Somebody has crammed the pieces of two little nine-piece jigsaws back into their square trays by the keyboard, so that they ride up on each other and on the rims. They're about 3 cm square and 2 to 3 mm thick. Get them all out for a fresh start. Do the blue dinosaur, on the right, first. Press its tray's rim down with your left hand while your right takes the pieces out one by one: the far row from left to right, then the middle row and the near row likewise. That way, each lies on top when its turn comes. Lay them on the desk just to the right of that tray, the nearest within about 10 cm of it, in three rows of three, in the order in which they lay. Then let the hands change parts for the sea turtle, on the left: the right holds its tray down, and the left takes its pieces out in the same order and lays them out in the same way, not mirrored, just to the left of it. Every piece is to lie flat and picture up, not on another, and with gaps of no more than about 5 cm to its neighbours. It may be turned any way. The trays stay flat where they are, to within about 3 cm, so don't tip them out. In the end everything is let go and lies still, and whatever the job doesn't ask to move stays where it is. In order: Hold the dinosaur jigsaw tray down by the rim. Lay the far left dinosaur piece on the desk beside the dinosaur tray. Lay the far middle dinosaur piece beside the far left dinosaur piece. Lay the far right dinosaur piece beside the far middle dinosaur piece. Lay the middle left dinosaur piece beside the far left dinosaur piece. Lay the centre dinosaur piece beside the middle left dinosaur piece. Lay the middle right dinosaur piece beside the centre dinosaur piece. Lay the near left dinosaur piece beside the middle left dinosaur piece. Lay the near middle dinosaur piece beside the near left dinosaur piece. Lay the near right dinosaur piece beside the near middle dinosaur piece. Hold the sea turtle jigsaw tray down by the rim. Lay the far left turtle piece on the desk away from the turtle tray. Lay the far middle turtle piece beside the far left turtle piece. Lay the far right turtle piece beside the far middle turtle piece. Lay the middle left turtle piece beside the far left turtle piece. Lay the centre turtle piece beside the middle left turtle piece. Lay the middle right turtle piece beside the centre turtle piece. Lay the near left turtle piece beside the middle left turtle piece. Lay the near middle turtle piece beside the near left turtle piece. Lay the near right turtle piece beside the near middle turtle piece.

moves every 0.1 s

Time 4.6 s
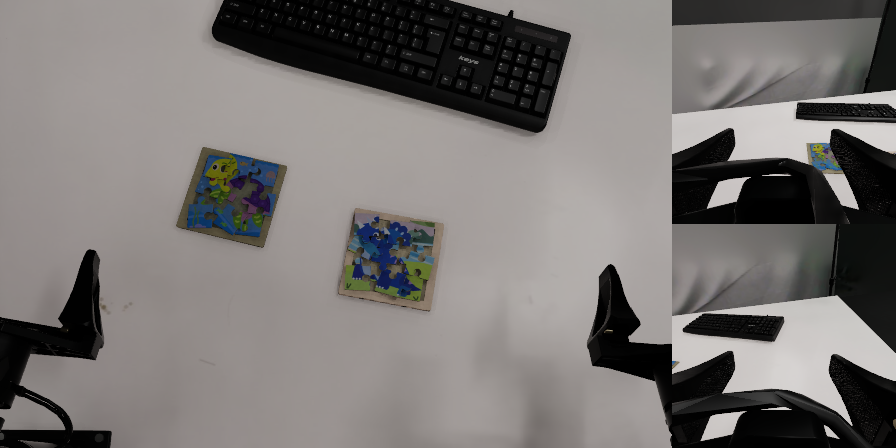C571 R573668297500531595599515495100 L430658301515514598599506484100

R495497501496498502500 L508499504498504500495
R490495502491497505500 L516499509496507501495
R484491505485495508500 L527498515494512501495
R480487508483494509500 L534493518495514501495
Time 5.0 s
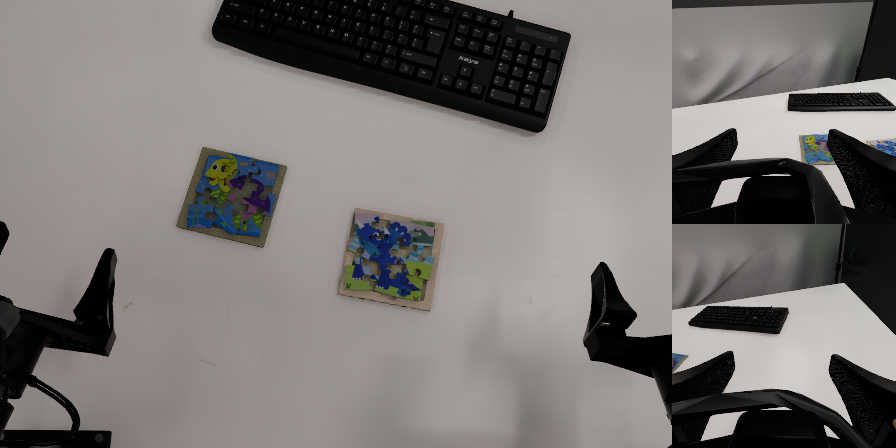C571 R570667298495542591598520497100 L435661304523523595597507475093

R477488511481494509500 L539493520496515500495
R476490513480495508500 L541495520496515500495
R482493510486497506500 L530494515498510500495
R482495511486498505500 L530497513498510500495
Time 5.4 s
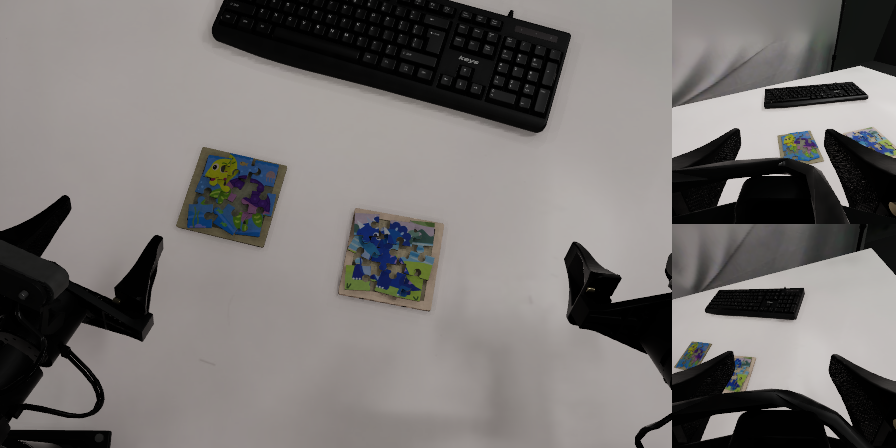C571 R563664301484558580596529498100 L447663309536531588592506460086

R481497513485498503500 L534502513497511500495
R484497512487498502500 L531502512498509500495
R481499513486498502500 L533503511498509499495
R477502515484497501500 L536506511497510500495
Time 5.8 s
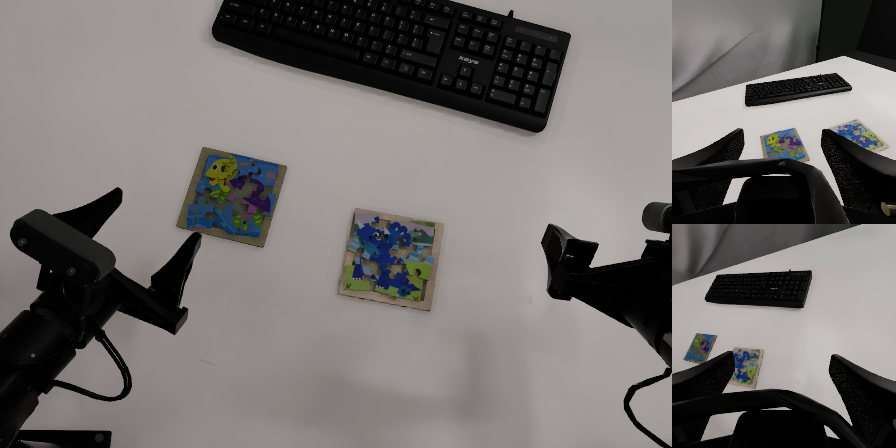C571 R557664305481570569595531495100 L457667311545537581586506450079

R478502513486498502500 L531505510498509500495
R476505514485499501500 L532508508498509500495
R472508515483499500500 L536512506498510500495
R475507513485499500500 L532510505498508499495
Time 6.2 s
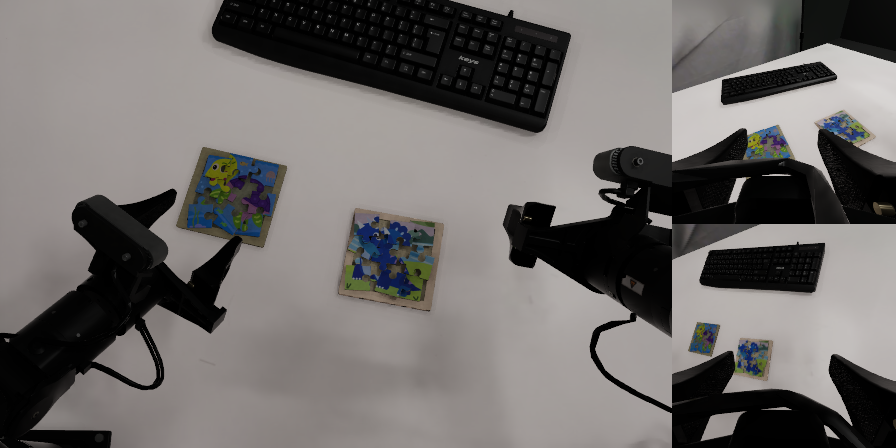C571 R549667310479581555595531491100 L467673313552543574580505440072

R473511512485499499500 L532511503498508499495
R469516512483499498500 L533516502497508500495
R472514511486499498500 L529512502498507499495
R471517509486500497500 L528513501498507499495
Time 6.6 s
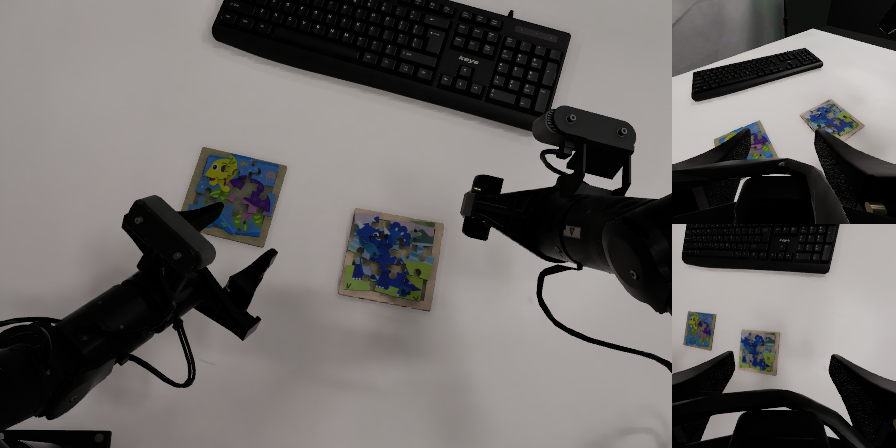C571 R541672314480590539596527487100 L475681312557549566575504433066

R469521508485500496500 L529516499498507499495
R469522507485500496500 L529516498498507499495
R470525505486501495500 L528517496498507500495
R469527503486501494500 L527518495498507500495
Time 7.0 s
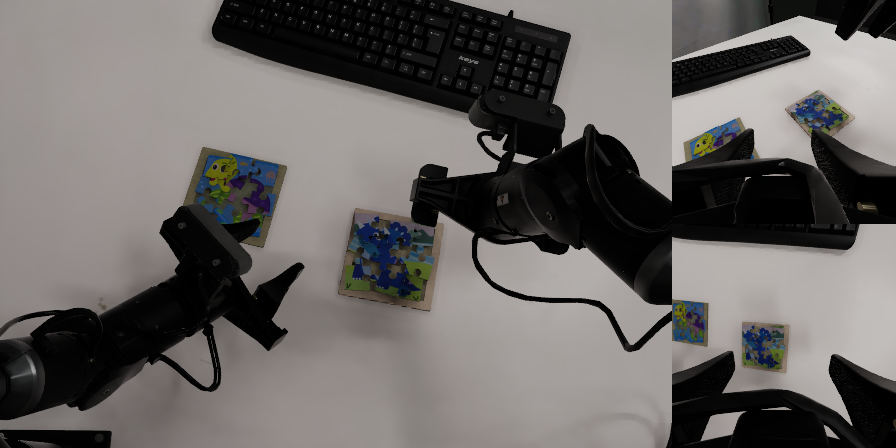C571 R531680316485596524597520484100 L483688310560553559569503427059

R468529502486501494500 L527519494498507500495
R470531499487501493500 L525520493498507499495
R473530497488501493500 L523519492499506499495
R477527496490501493500 L521516493499505499495
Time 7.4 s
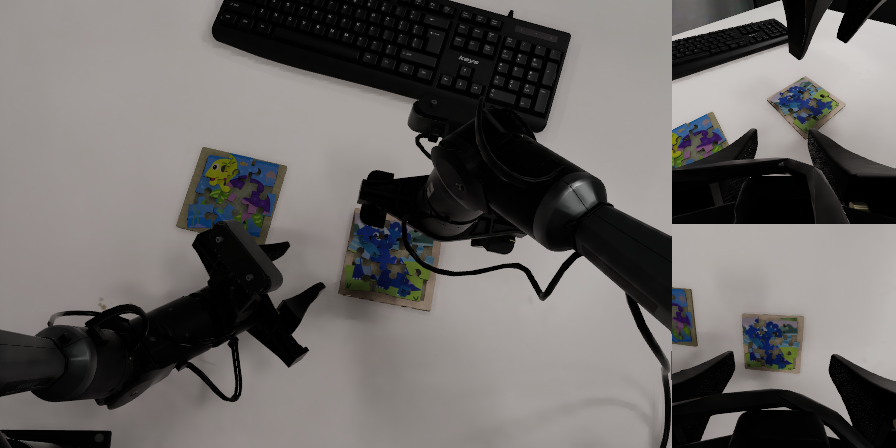C571 R521690316492599511598510481100 L489697306563557553563502423052

R481523496491501494500 L518512494499505499495
R485519496493500495500 L515509496500504499495
R489515496495500495500 L513507497500503499495
R491512496496500496500 L512506497500502498495
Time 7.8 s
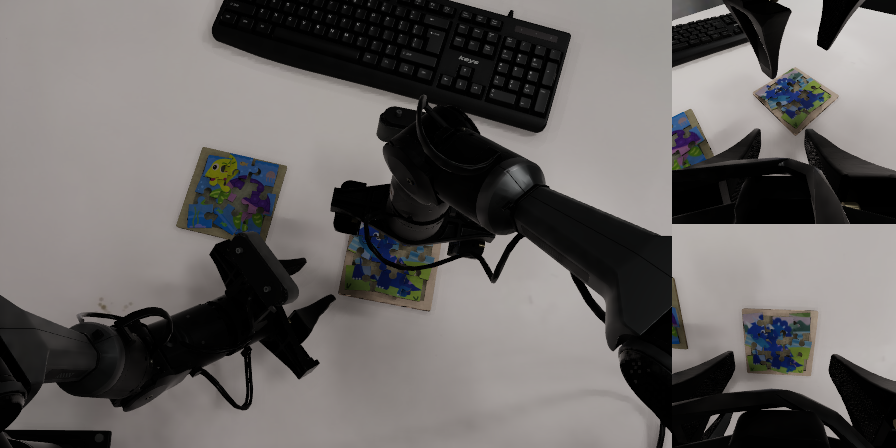C571 R516697315496600504598504481100 L492701304564559549560501420045

R492510497496501497500 L510504498500502498495
R494509498497500497500 L509503499500502498495
R495508498497500497500 L509502499500501498495
R495508497497500497500 L509502499500501498495
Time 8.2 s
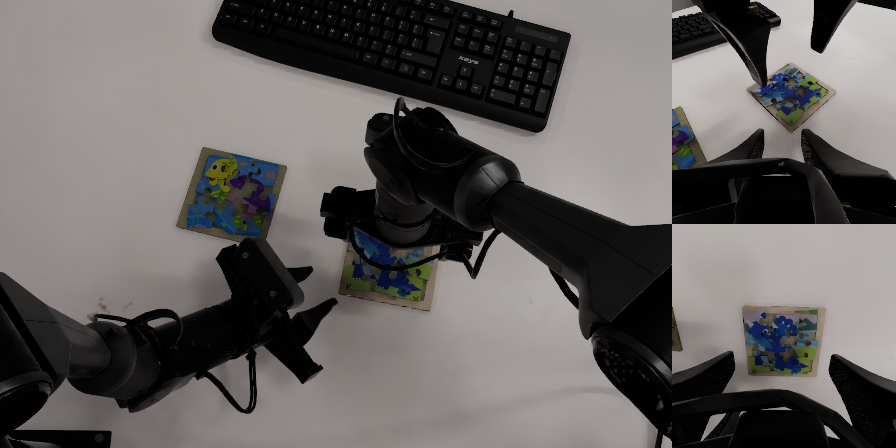C571 R514700315499600501598501480100 L493704303565559548559501419038

R495508497497500497500 L509502498500502498495
R496506497498500498500 L508500500501501498495
R497503498 L507499500501501498495
R498501499 L507497501501501498495
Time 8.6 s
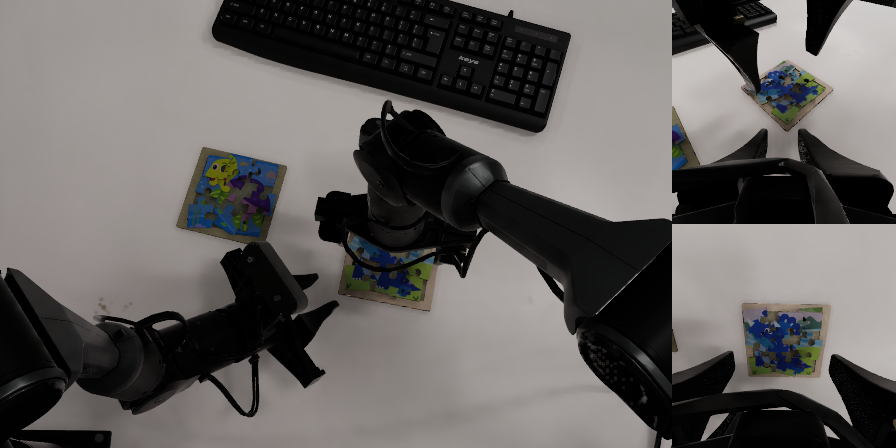C571 R513701314500600500598500480100 L494705302565560547558500418031

L506497502501501498495
L506497502501500498495
L505497502501500498495
L504498501501500499495
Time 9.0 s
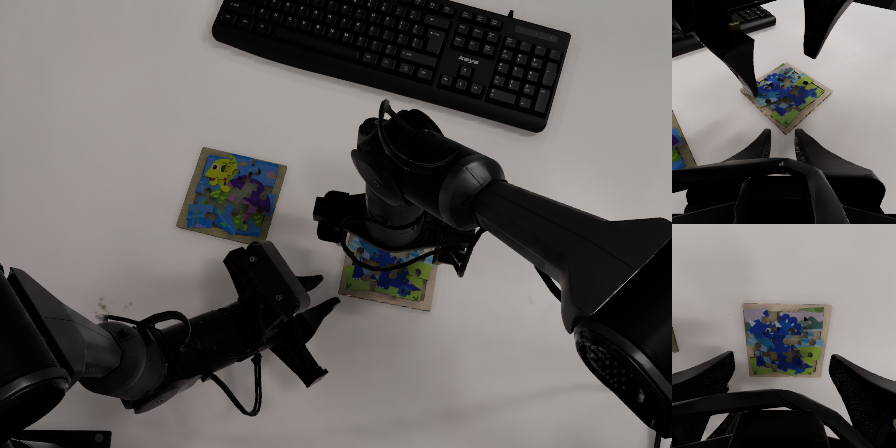C571 R513701314500600499598499480100 L495704303566559547558500418024

L503498501500500499495
L501499500500500500495
L500500501500500500495
L500500500500500500495
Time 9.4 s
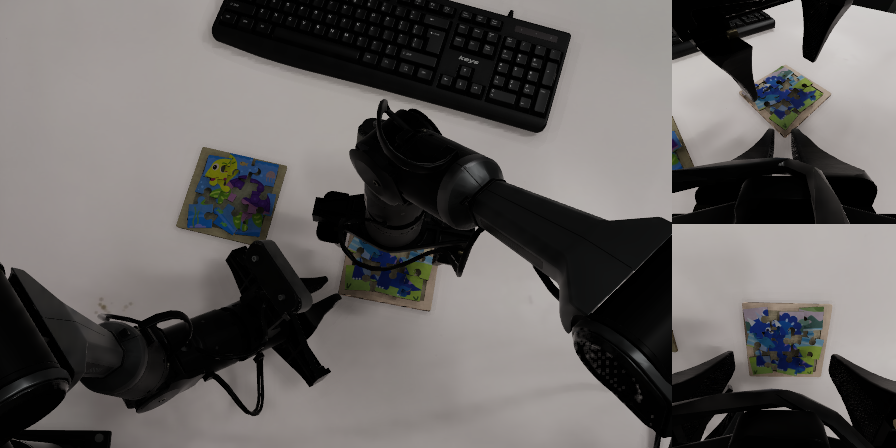C571 R513701314501600499598499480100 L495704303567558547557500418017

L500500500500500500495
L500500500500500500495
L499500500500500500495
L499501500500500500495
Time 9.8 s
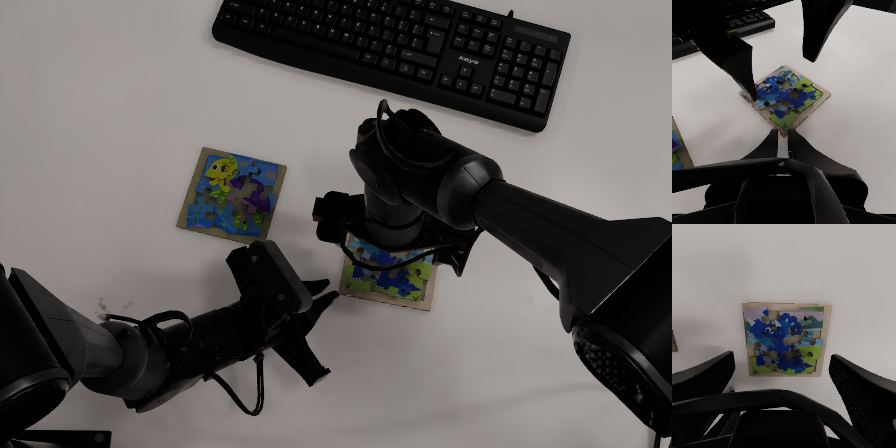C571 R513701314501600499598499480100 L495704303567558547557500418008

L500500500500500500495
L500500500500500500495
hold
hold
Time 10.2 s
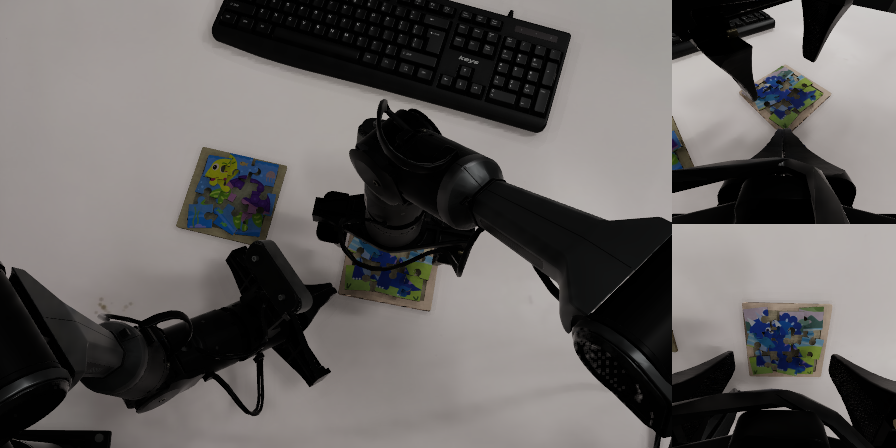C571 R513701314501600499598499480100 L495704303567558547557500418000

hold
R494500507499495499495 L503500504500505499500
R487500513497489498495 L505500508501510499500
R484505516497485497495 L508504509501513498500
R486509514497485496495 L509506507501514498500
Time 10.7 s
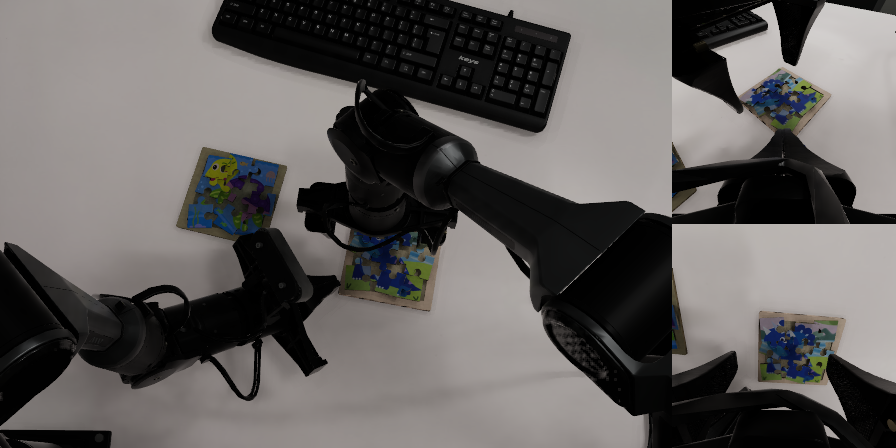C571 R508702319503600497599497489093 L497705305571557541549500413000

R490510510498487497495 L507507505501511498500
R495509505498493498495 L504508502500507499500
R499508502498497500495 L502510501500503499500
R500505500499499501495 L501507500
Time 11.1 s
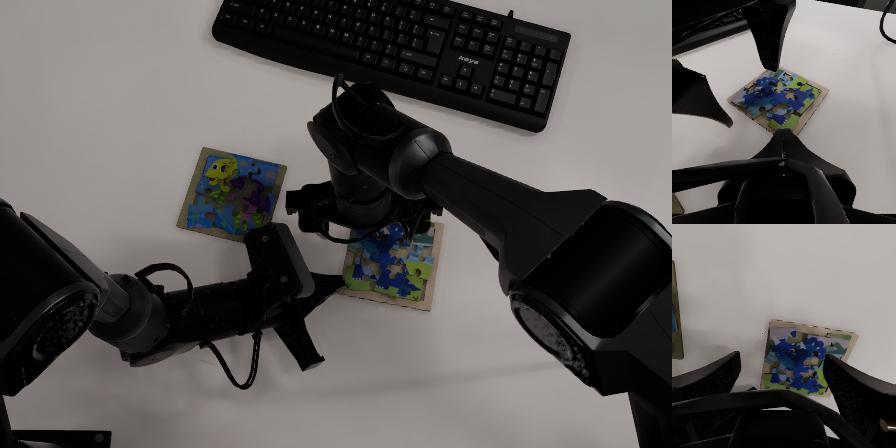C571 R506705320505600494600495497086 L498708306575556534543498410000

R500504500499500501495 L501505501
R499505499499501502495 L501504501
R499505499499501502495 L501505500502501500500
R499504500499500502495 L501505499502502500500
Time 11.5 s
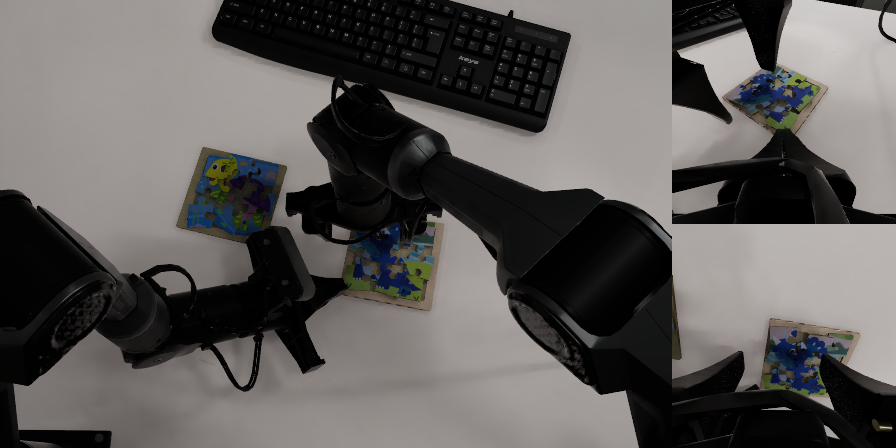C571 R506706320505600494600495497079 L499710306576555534542498409000

R500503500499500501495 L499507497
R501503500499500501495 L498509495500502501500
R501502500500500501495 L497508496
R500501501500500501495 L496508496499501503500
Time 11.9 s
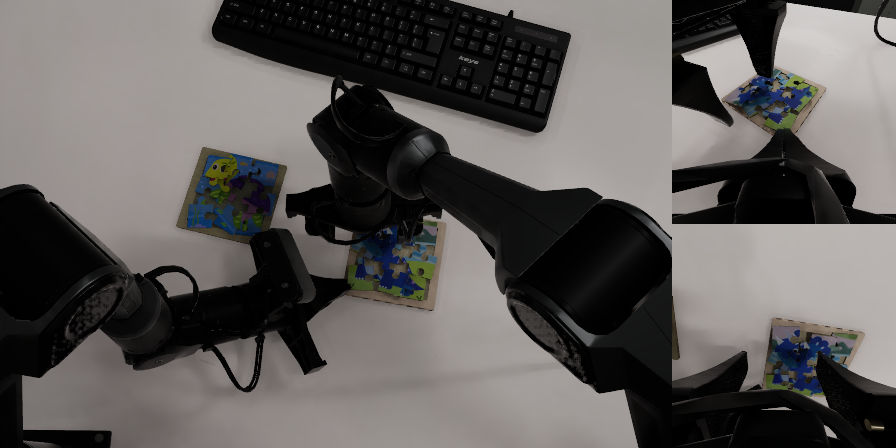C571 R506707320505600493600495497072 L500710305578553534541499409000

R501501500500501501495 L495508496499501503500
R501501500500501501495 L495508496499501503500
R501501500500500501495 L495508496499501503500
R500500500500500500495 L495508496499501504500
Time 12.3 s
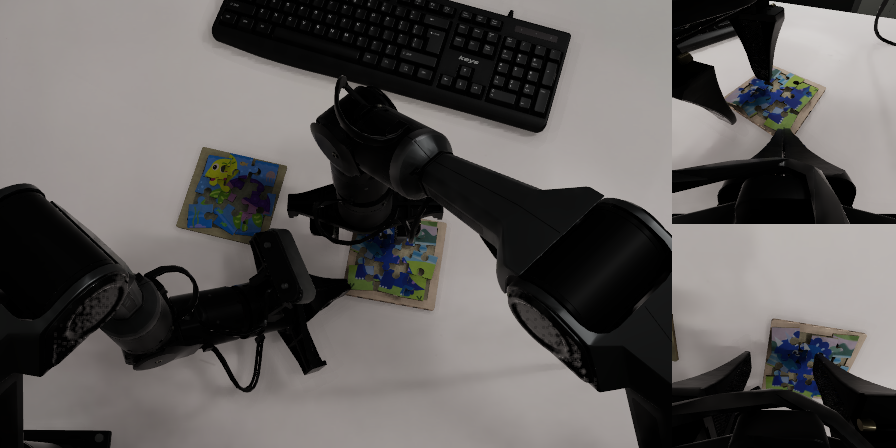C571 R506707320504600493600495497064 L500710305578553534541499409000

R500499500500500500495 L496508496499500503500
R500499500500500500495 L496508496498500503500
R500499500500500500495 L496507497498500503500
R500499500500500500495 L496506498498500503500
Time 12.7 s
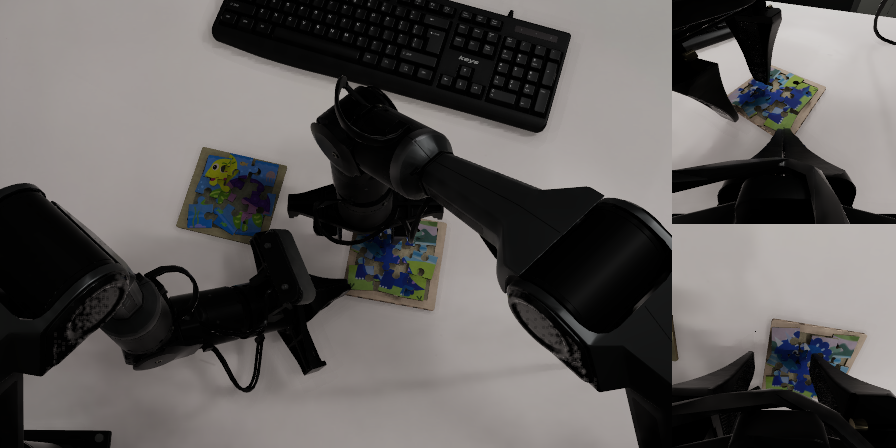C571 R506707320504600493600495497057 L500710305578553534540500408000

R500499500500500500495 L497506498
R499499501500500500495 L498505498
R499499501500500500495 L498505498
R499499501500500500495 L497504499
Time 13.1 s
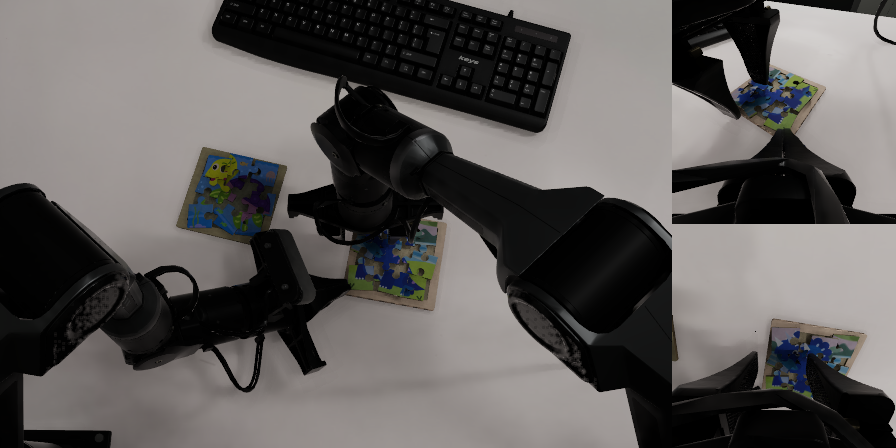C571 R506707320504600493600495497050 L500710305578553534540500408000

R499499501501500500495 L498504499
R499499501501500500495 L498504499
R499499501500500501495 L498504499
R499499501500500501495 L498504499
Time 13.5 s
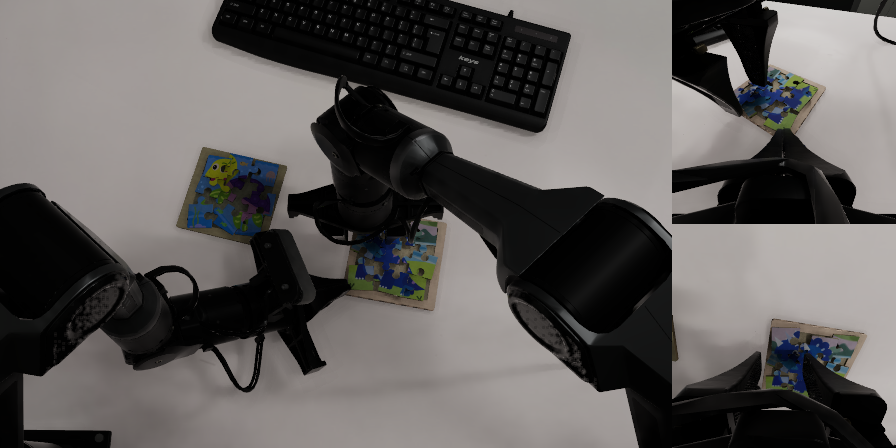C571 R506707320504600493600495497043 L500710305578553534540500408000

R499499501500500500495 L498504499
R499499501500500500495 L498504499
L498504499
L498504499
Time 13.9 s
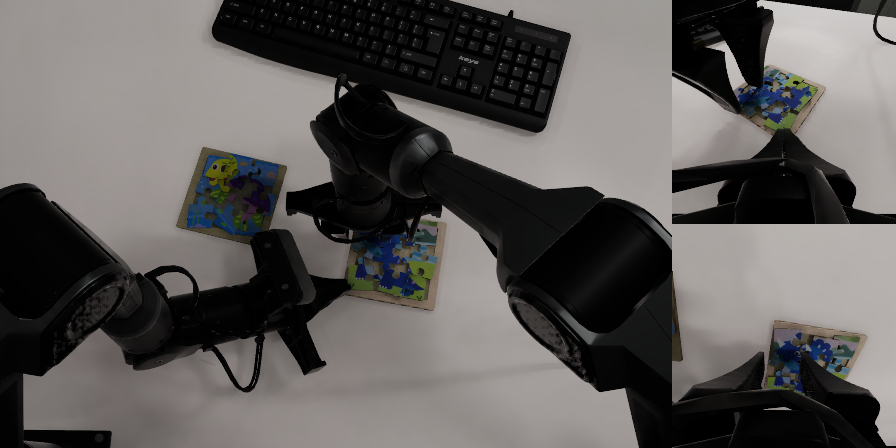C571 R506707320504600493600496497038 L500710305578553534540500408000

L498504499
L497504499
R503505499 L497504499
R505509499 L498504499
R505511499 L498504499
R505513498 L498504499
R504512498 L498504499
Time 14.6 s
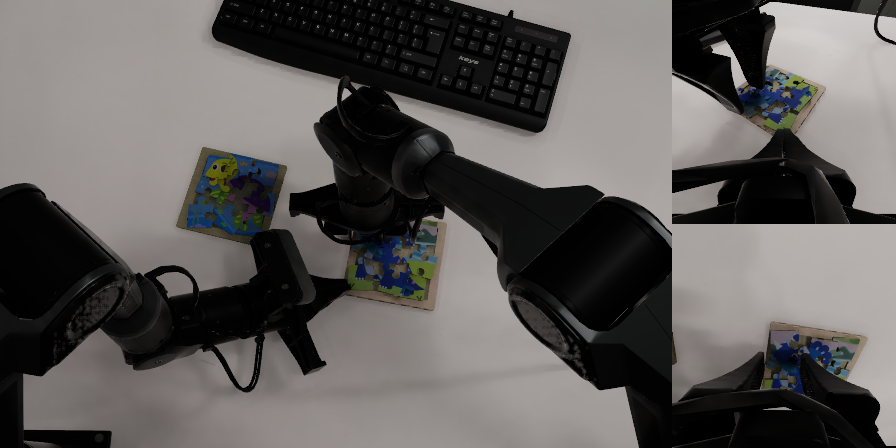C571 R507708320504600493600496496037 L500710305578553534540500408000

R503510497 L498504499
R503508497499500499495 L498504499
R503506497499500499495 L498504499
R503506497499500499495 L498504499
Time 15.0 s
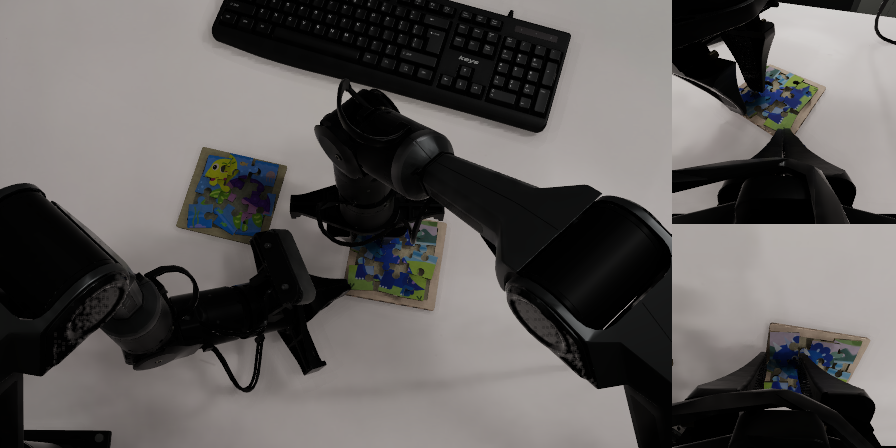C571 R507709320504600493600496496032 L500710305578553534540500408000

R503506497499500499495 L497504499
R503506497499500499495 L497504499
R503505498499500499495 L498504499
R502503499500500500495 L498504499
